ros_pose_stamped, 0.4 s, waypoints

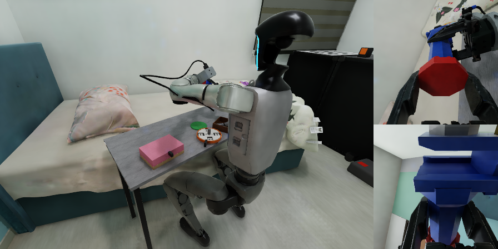R 446 -151 311, 80 34 50, 34 44 -83, 40. L 403 -87 325, 53 -81 -25, -61 -16 -78, 58. Camera -272 501 563, 70 -51 -49, -59 -81 0
right_pose: {position: {x: 0.4458, y: -0.1505, z: 0.3108}, orientation: {x: -0.375, y: 0.330, z: -0.375, w: 0.780}}
right_gripper: {position: 0.0400}
left_pose: {position: {x: 0.4027, y: -0.0871, z: 0.3254}, orientation: {x: 0.449, y: -0.649, z: 0.614, w: 0.019}}
left_gripper: {position: 0.0580}

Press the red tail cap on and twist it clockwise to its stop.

right_pose: {position: {x: 0.4438, y: -0.1445, z: 0.3111}, orientation: {x: -0.382, y: 0.321, z: -0.365, w: 0.786}}
right_gripper: {position: 0.0000}
left_pose: {position: {x: 0.4036, y: -0.0854, z: 0.3252}, orientation: {x: 0.343, y: -0.709, z: 0.610, w: -0.082}}
left_gripper: {position: 0.0167}
